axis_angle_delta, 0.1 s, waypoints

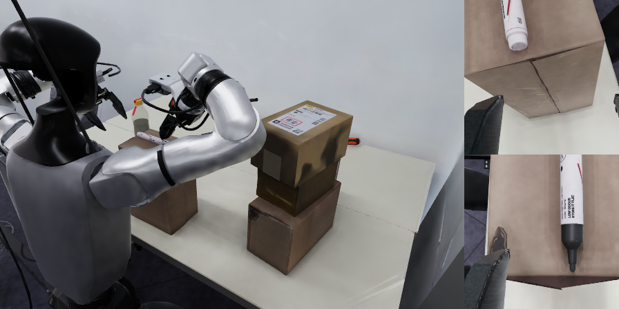R 214 -43 269, 3 59 -80, 100 2 6, 54. L 203 141 248, -2 -76 -65, -97 18 -17, 55. Camera -273 -499 595, 73 46 -51, 53 -85 1

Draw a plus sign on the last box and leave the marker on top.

right position: -0.4 -0.7 0.2; rotation: 0.89 -0.20 0.41 2.7; gripper: 5.5
left position: 0.0 -0.1 0.0; rotation: -0.71 0.27 -0.65 0.2; gripper: 5.5
